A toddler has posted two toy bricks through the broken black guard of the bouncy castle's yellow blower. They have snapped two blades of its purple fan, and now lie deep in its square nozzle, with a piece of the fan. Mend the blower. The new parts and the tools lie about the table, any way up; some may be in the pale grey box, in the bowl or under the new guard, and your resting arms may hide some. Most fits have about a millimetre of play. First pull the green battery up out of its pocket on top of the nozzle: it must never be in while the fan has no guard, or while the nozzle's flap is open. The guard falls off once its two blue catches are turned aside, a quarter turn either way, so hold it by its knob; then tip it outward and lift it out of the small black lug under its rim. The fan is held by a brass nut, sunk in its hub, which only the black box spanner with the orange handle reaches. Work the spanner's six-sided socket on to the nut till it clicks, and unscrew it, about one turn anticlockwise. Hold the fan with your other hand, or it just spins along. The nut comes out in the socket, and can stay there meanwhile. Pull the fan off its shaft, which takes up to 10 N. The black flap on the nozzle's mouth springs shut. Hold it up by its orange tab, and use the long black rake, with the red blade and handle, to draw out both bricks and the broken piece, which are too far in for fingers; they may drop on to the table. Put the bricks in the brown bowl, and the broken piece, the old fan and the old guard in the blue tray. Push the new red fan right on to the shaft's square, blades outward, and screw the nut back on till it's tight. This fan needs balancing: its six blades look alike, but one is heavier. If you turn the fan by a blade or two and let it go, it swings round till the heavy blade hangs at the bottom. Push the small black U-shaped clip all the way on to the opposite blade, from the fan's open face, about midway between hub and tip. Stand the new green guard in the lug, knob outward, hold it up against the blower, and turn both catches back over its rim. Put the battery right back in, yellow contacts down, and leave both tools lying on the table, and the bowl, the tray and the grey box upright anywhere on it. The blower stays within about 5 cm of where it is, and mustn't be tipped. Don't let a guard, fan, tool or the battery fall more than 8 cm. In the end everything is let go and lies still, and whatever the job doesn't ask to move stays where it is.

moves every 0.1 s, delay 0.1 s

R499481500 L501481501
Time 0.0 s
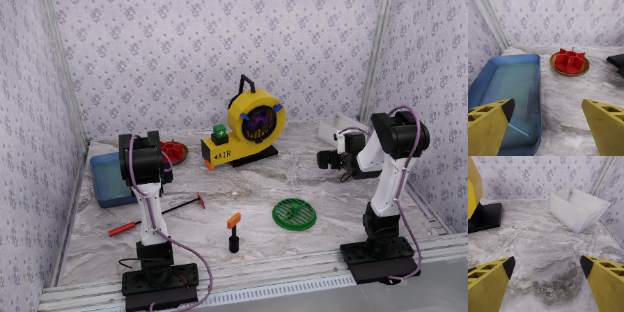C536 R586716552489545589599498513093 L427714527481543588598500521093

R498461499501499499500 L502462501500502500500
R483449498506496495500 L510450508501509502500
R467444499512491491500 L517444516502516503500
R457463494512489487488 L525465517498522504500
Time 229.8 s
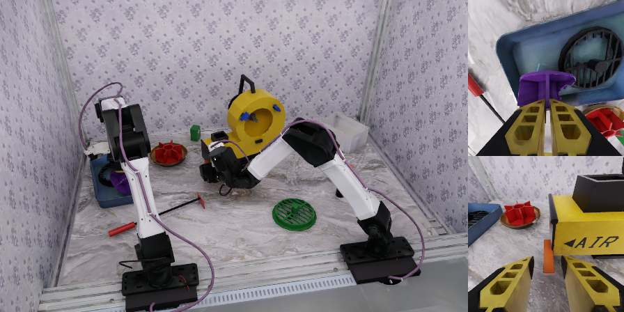C536 R476720543458538583589501545037 L406714524495600504487495599004

R501503500 L504507496497498501497
L504507496497498501497
L503505496497498501497
L500503497
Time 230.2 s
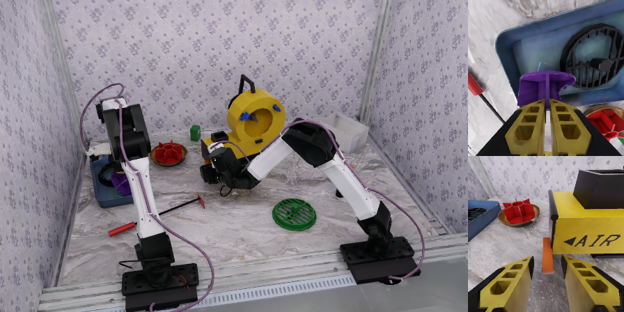C536 R477721543459538583589500545037 L408715524495600502486497599004

L498502498
L498502498
L498502498
L498502498
L498502498
L498502498
L498502498
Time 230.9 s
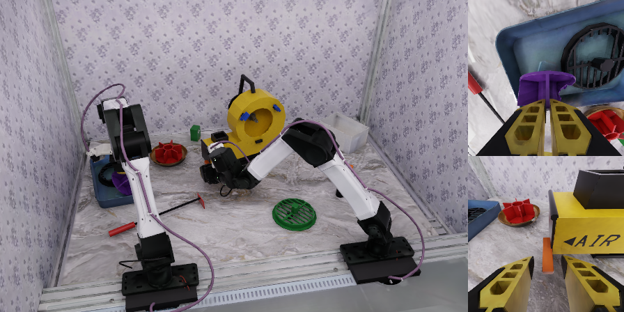C536 R477721543459538583589500545037 L408715524495600502486497599004

L498502498
L498502498499500501527
L498502498499500501527
L499501498499500501518
hold
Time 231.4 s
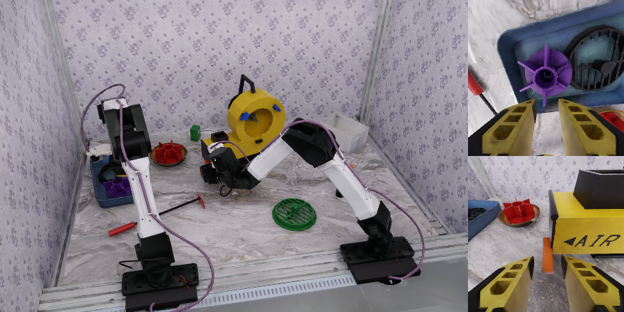C536 R477721543459538583589500545037 L407715523493600501485498599029

hold
hold
L503481499
L504461499
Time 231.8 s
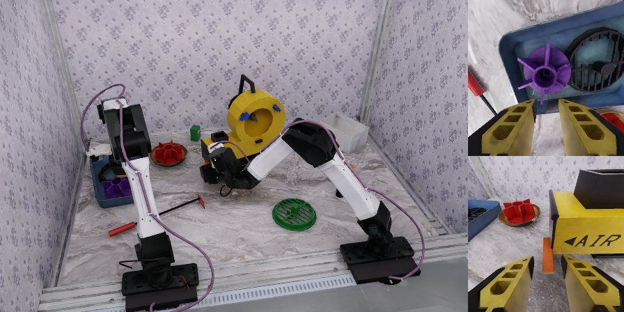C536 R477721543458538583589500545037 L407715523493600501485498599029

L504451495500507500500
L505450490500514500500
L506467479498522501500
L505474475498527501500
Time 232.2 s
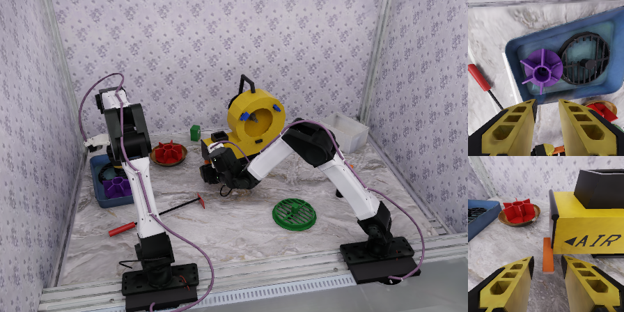C536 R476721543458538583589500545037 L407707523493600501493499600029

L502477476501530503500
L501482477502532503500
L498487480503532504500
L494489485505532505500
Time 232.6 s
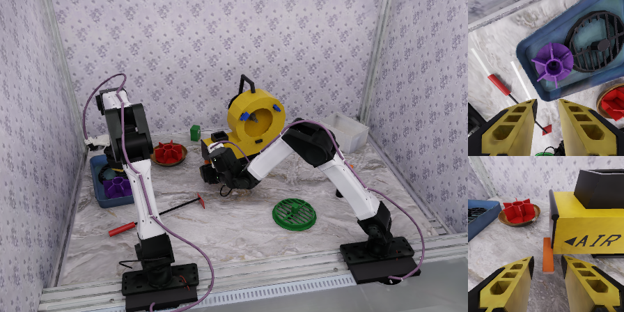C536 R476721543458538583589500545037 L409706515493600499520502598029

L492489488506532505500
L491488490507532506500
L491488491508532506500
L491489491508532506500
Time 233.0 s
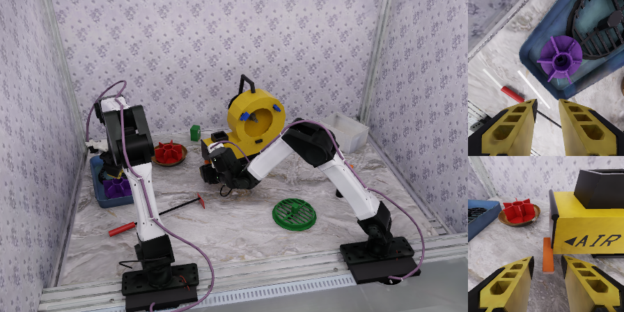C536 R476721543458538583589500545037 L408708509492600501546503589029

L492489491508533505500
L492490492508533505500
L493490493508533505500
L495490494508533504500
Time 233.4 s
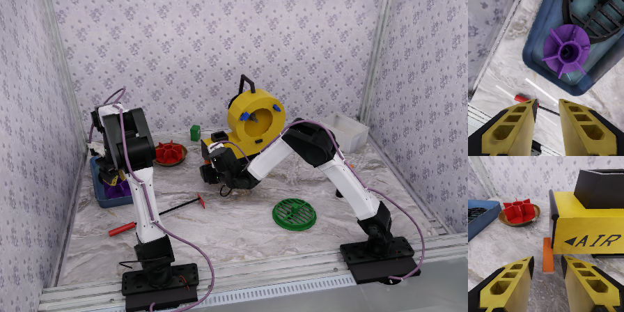C536 R476721543458538583589500545037 L407710503491600503569504572029

L496490495508533504500
L496491494509533504500
L497491494509533504505
L497491495509534503505
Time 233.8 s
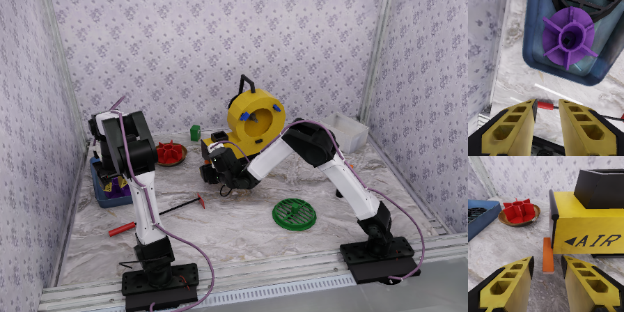C536 R476721543458538583589500545037 L406712497490599506586506550031

L498491497510534503500
L498491498510534502500
L499492497509534502500
L499491498510534502500
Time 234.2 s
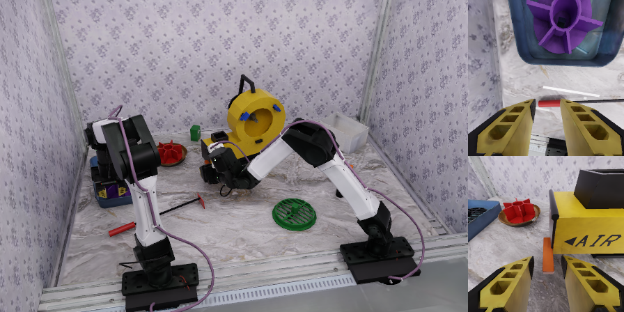C536 R476721543458538583589500545037 L404713493491599509597507524034

L500492497510535503500
L501492496510535503500
L500492497510535503500
L500493497510535503500
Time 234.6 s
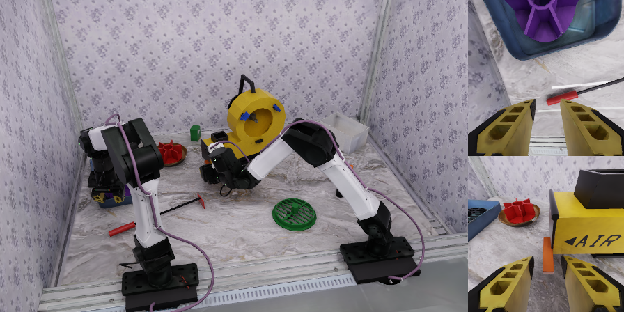C536 R476721543458538583589500545037 L404715488493599511600507499034

L500493497510535502500
L501493497510535502500
L501493497510535503500
L501493497510535503500
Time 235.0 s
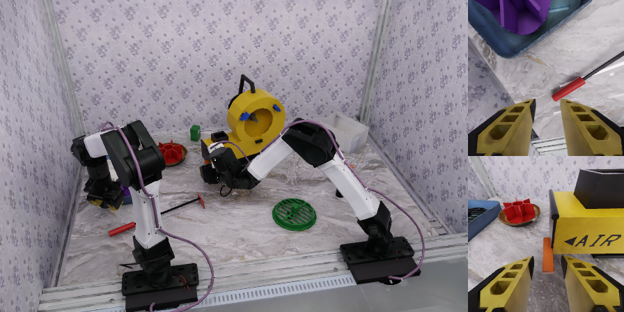C536 R477721543458538582589500545037 L403718483497599514594507468034

L502494496510535503505
L501494497510534503505
L502494496510534503500
L502494496510535503500
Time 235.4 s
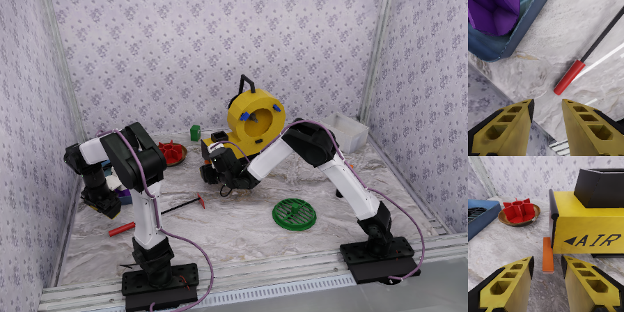C536 R477721543458538582589500545037 L402720478500599515581509442038

L502493496510534503500
L502493498510532503500
L503492500510527502500
L504493501508523499500
